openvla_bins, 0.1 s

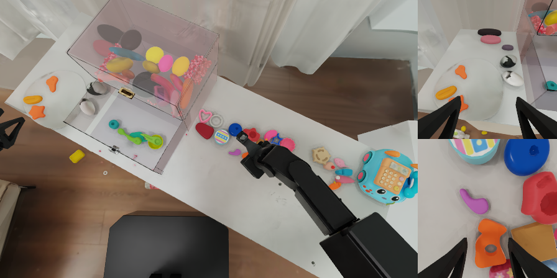R 141 65 662, -19 5 98, 71 -68 17, 50. L -562 -62 548, 32 -69 65, 93 36 -8, 68. Camera 686, 1 -24 -97

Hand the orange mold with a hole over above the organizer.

128 128 129 128 128 128 130 128 128 128 128 128 128 177
